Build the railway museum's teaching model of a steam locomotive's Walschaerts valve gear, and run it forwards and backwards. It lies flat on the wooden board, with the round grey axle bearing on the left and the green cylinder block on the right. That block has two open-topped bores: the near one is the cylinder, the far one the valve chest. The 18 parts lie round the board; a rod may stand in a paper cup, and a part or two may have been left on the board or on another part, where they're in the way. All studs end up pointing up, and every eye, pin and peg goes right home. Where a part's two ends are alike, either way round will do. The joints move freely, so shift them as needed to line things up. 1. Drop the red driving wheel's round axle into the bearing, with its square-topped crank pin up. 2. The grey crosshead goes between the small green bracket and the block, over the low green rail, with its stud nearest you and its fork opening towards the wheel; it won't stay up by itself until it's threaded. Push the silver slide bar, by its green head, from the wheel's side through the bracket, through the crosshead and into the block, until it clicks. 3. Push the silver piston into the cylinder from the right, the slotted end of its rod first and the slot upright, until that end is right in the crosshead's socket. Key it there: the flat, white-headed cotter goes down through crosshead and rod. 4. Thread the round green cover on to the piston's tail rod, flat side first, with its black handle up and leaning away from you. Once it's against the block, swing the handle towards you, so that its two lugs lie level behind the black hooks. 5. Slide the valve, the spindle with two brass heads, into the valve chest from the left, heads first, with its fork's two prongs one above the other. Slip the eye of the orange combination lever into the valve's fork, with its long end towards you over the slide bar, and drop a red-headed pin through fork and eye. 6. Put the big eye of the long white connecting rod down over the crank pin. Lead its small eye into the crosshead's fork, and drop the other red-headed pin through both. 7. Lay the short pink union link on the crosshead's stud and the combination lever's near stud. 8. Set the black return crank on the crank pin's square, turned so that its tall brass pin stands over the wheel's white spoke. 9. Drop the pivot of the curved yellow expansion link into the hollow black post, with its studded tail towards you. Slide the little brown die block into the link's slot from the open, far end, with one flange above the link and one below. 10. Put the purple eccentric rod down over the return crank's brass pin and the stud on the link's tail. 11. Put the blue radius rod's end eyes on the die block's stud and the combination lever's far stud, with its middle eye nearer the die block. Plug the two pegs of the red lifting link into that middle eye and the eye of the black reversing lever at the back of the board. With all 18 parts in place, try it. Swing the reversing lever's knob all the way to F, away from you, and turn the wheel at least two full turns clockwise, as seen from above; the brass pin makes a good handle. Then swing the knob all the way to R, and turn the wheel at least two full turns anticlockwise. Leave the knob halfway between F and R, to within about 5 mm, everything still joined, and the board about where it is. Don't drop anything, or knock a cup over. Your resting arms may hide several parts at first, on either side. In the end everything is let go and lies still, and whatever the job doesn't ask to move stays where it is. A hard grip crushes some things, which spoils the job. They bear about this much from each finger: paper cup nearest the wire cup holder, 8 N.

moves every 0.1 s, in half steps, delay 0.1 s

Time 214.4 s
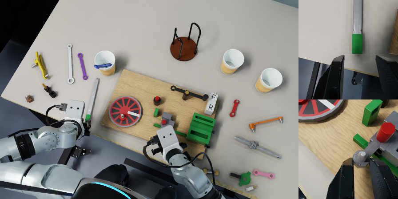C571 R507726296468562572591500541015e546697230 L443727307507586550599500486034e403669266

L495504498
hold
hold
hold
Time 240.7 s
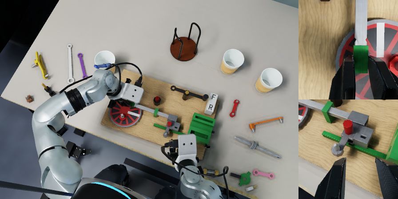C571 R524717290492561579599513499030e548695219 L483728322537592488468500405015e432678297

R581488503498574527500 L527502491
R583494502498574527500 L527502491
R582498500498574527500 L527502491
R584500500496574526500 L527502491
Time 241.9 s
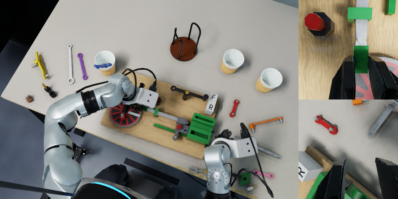C571 R566720291550579536503540409030e541701233 L492728318536592488469500405015e440679299

R580560495495574524500 L504500500
R554542495497548514500 L504500498
R529518492497524503500 L504500498
R510500498499506498500 L504500498
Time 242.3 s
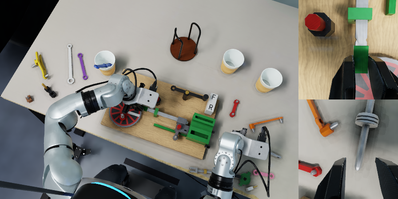C571 R573727290550584521475537411030e541701239 L493728318536592488468500405015e440679299

R505496502
R503494503
R502492506
R502492506
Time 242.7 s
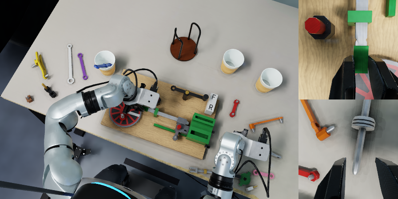C571 R574727291550584520474537411030e541701239 L493728318537592488468501405015e440679299

R502494504
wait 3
L502500499
L506500498
L511500495
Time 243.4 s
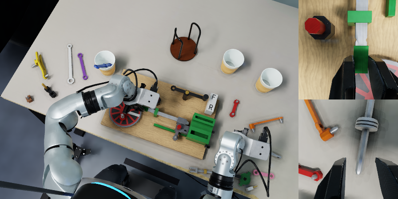C571 R574726291551584521475537411030e541700239 L493728318536592488468501405015e440679299

L515500494
L519500494
L521500493
L500500500500500500490
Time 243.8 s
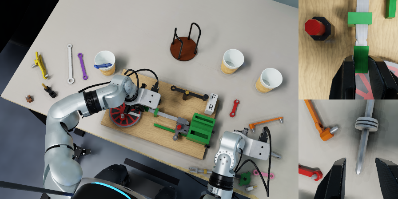C571 R574726291551584521475537411030e541700239 L495728317536593488468501405015e441679299

L500500500
hold
hold
hold
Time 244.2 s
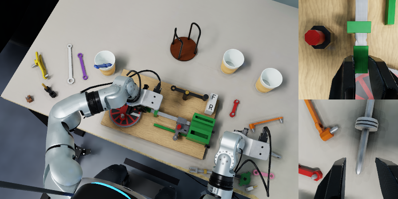C571 R574726291551584521475537411030e541700239 L496728317536593488468501405015e442679299

hold
L502502499
L506504498500500500490
L510504498
L516504496
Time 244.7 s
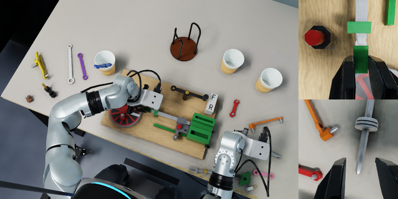C571 R574726291551584521475537411030e541700239 L496728317536593488468500405015e443679299

L517504493
L517504493
L517502493
L517502493
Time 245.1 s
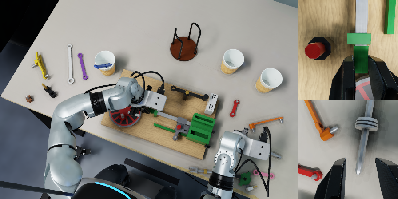C571 R574726291551584521475537411030e541700239 L499728316535593488468500405015e445680300

L511502495
L510502498
L500500500500500500490
hold
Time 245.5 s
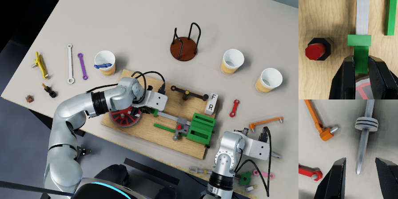C571 R574726291551584521475537411030e541700240 L499728316534593488469499405015e445680300

L503500497
hold
R498510501493510503493
R497520503485522506493
R501532502482526510495
R503538497482524508500
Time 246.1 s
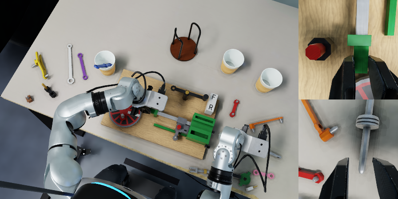C571 R574728292550586512466532412023e540699243 L499728316534593488469499405015e445679300

R502532495487516505500
R506526498493508503500
R506520500
R505518502
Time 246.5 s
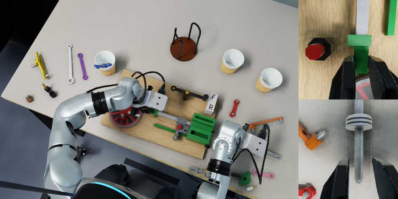C571 R575733292548587503458526413023e539698247 L499728316534593488469500405015e445679300

R505516502
R504516505
R504516505
R502512504501500502494
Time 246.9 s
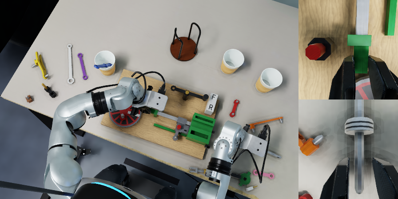C571 R576735292549587503459526413023e539697248 L499728316534593489469500405015e445679300

R499508503501500502494
R497504503
R495502504
R495500504
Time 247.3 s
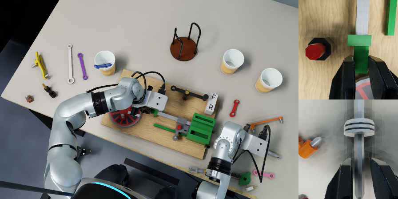C571 R577736292549587503458526413017e539697248 L499728316534593489469500405015e445679300

R497500503
R499500503500498500483
R498500501500498500483
R498502501500500500493
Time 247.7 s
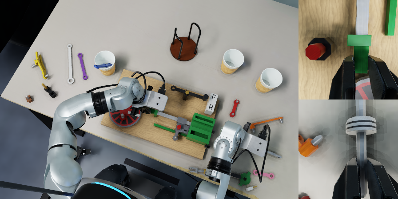C571 R576736292548587503459526413008e539697248 L499728316534593489469500405015e446679300

R497502499500500500493
R499502498498500501493
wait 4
R501482497499498498493 L502500499499500498516
R503462497498494496493 L504500498499502498516
R510454494495478489493 L496488500500500500512
R518462490492466482493 L483478505
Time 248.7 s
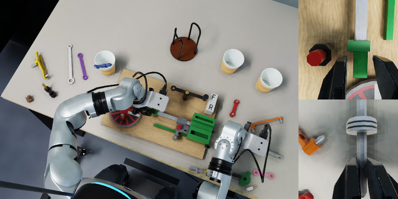C571 R578731291551586504466525409009e541697245 L500726316536593489468501405029e445678300

R520472485488454477493 L488464498498498501470
R521474487487448473493 L500454489496498500470
R520474490487444473493 L533470465495498498484
R516478491487442473493 L561490444494498496500
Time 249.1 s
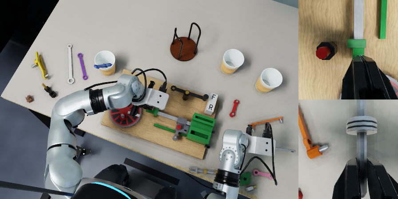C571 R582727287561579512494520402009e545697238 L502720314537592488467501406000e447677300

R510482492487442473493e513500449 L568524444496498495500
R505486491487444473493e509498449 L556542457497496497500
R507482491488446472493 L533546480498494501500
R510480487490448470493 L515542494499494503500
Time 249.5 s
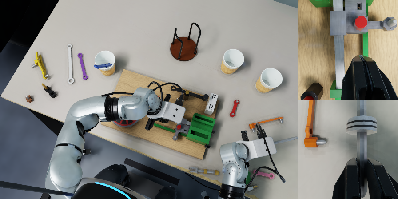C571 R583726283566569529534506406009e548695227 L515724303541590485466500406000e456681299

R504486490488446472493 L503538503502494504500
R501490491488446472493 L504536500
R500490489488446472493 L499526503
R502490488488446470493 L494518502
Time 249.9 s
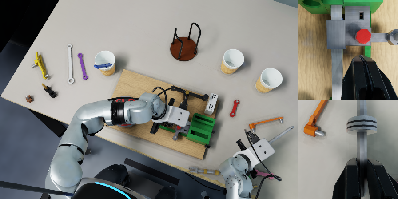C571 R584726281565563543560493420009e551690218 L517727303542590486467501406000e458683298

R502488488488446470493 L491514504
R502488488488446470493 L490512502
R502488490490448470493 L490512502
R503484492490448470493 L492512501
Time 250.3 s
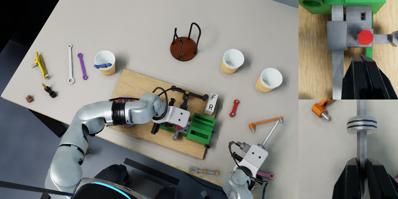C571 R583726277556558559582472450009e552682210 L517728303541590486467500406000e458683298

R503484492490446470493 L492508501
R503484492490446470493 L494506502
R501486491492446471493e497470477 L497502499
R502488490491446469493e497474482 L500500500
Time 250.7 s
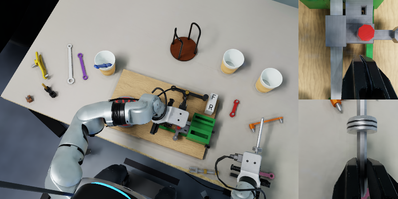C571 R582727274543556571588457481009e552676206 L516729303540591486468500405000e458683297

R501486491491446467493
R500482494491446467493
R491494489487446469493
R489500485487446469493
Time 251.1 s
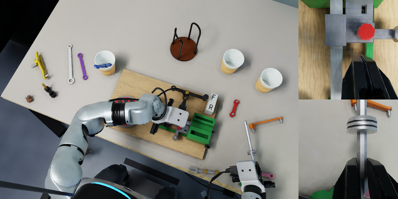C571 R581726272528555579580441513009e552672204 L516729304540591486468500405000e458683297

R485506485487444469493
R480510482485444469493
R476514480483446470493
R474516478483446470493
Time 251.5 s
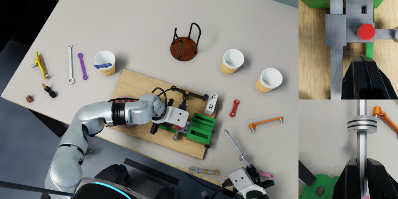C571 R577728270512558581562432539009e552672204 L516729304540591486468500405000e458683297

R488508486489466479493
R498502490495484489493
R507498495
R510494498
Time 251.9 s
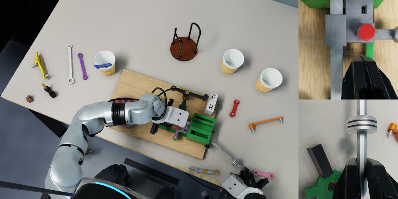C571 R574729269503561580549430551009e552672205 L516729304540591486468500405000e458683297

R512496497
R509496496
R508496499
R506496500
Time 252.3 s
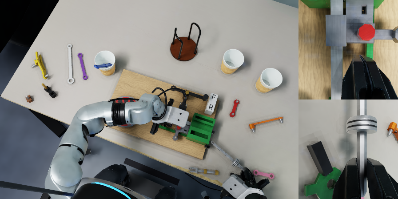C571 R575729269504561579549429551009e552672204 L516729304540591486468500405000e458683297

R504496500
hold
hold
hold
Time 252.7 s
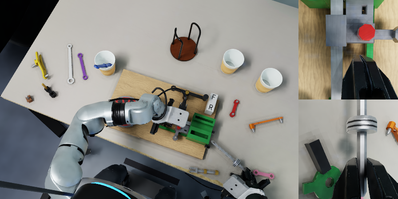C571 R576729269504560580549429551009e553672205 L516729304540591486468500405000e458683297

R495498513500494500493
R488498524500486500493
R483502531498478501493
R478510524496476500493
R478510524496476500493
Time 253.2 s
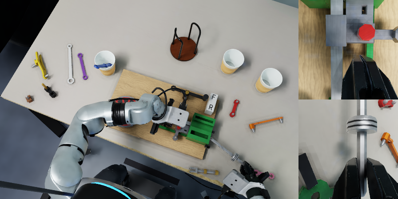C571 R574727275497559581543428554009e553675207 L516729304540591487468500405000e458683297

R478510524496476500493
R478510526496476500493
R478510526496476500493
R480508524496478500493
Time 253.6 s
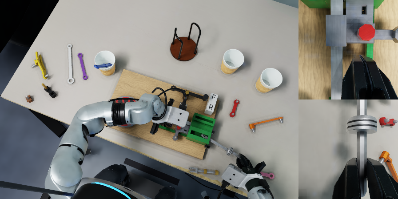C571 R571728281486559579535428560009e554680212 L516729304540591487468500405000e458683297

R482508518496480502493
R485508515496484502493
R489506509498490501493
R490506506497492499493
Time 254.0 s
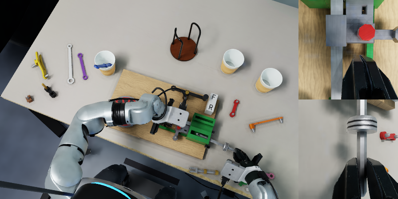C571 R568728284478560577529429564009e554683217 L516729304540591487468500405000e458683297

R489504511497490499493
R487502516498488501493
R487502516498488501493
R489504511498490501493
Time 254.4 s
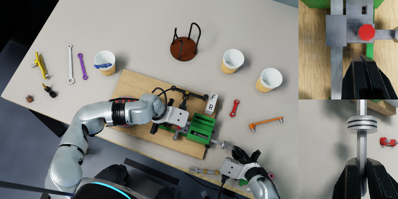C571 R567728287475561575526429566009e554683219 L516729304540591487468500405000e458683297

R492504506500494500493
R494502502
R493500503
R493500503
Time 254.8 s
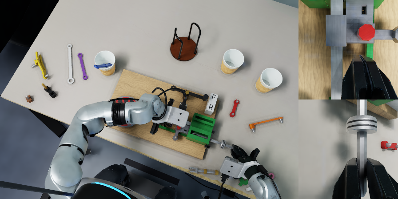C571 R567729287473561575525429566009e554684221 L516729304540591487468500405000e458683297

R495500504
hold
hold
hold
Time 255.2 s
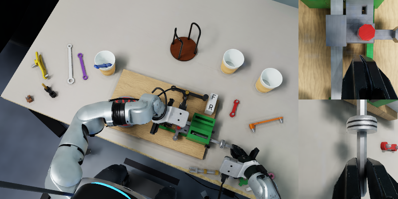C571 R566729287473561575525429566009e554684221 L516729304540591487468500405000e458683297

hold
R495500504
R492502506500498500493
R493500505
hold
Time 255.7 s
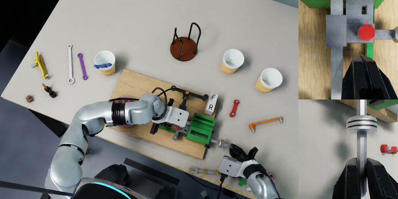C571 R565729288472561574524429567009e554684221 L516729304540591487468500405000e458683297

hold
hold
hold
R500502500
R496502502
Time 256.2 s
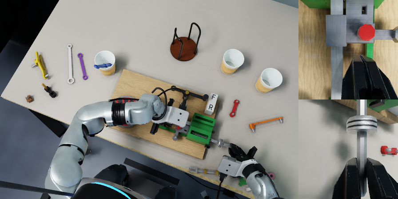C571 R565729288472561574524429567009e554684221 L516729304540591487468500405000e458683297

R494502502
R492502501
R494502502
R494500502
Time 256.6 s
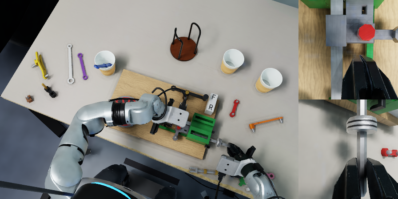C571 R564729288472561574524430567009e554684220 L516729304540591487468500405000e458683297

R494500502
R492500501
R491498504
R487500505
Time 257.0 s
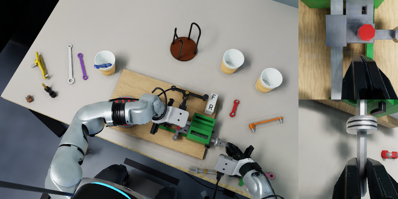C571 R562729289472561574524429567009e554684219 L516729304540591487468500405000e458683297

R489500505
R486500504
R486498504
R486498504
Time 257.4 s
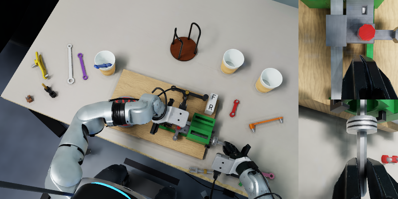C571 R560729290473561574524429567009e554684219 L516729304540591486468500405000e458683297

R485500506
R489500505
R489500505
R488500503
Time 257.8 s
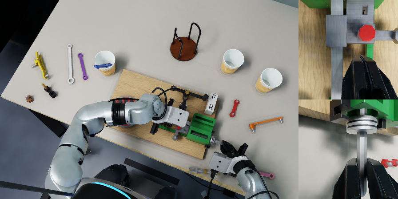C571 R558729291472561574524430567009e554684218 L516729304540591486468500405000e458683297

R486500504
R486500504
R491500504
R485500506
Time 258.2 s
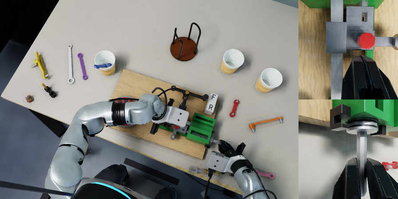C571 R557729291473561574524430567009e554684218 L516729304540591486468500405000e458683297

R500500500500500500493
hold
hold
hold
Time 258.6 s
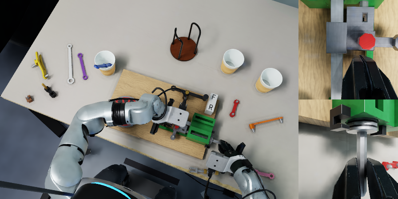C571 R557729291473562574524430567009e554684218 L516729304540591486468500405000e458683297

hold
hold
R504498498
R507498497
R513498495
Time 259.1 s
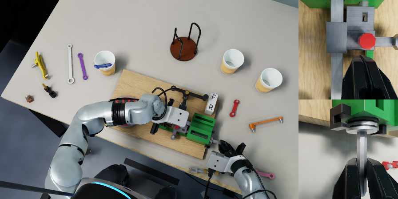C571 R558729291473561574524430567009e554684218 L516729304540591486468500405000e458683297

R516498496503498501493
R512500497
R506500498
hold
